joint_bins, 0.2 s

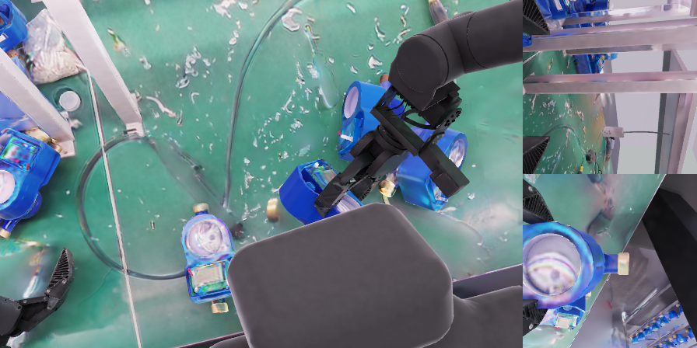R joints -107 -37 152 -102 44 -36 -22, 230 -100 139, -41 61 -68, -17 68 71, 78. L joints 65 80 -6 -98 46 -67 1, 295 337 237, 84 -53 -7, -54 -84 -1, 108. Camera 68 56 1176, 23 -6 -97, -24 -97 0

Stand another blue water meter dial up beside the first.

125 127 128 126 127 126 129 87 128 128 128 128 128 128 128 255
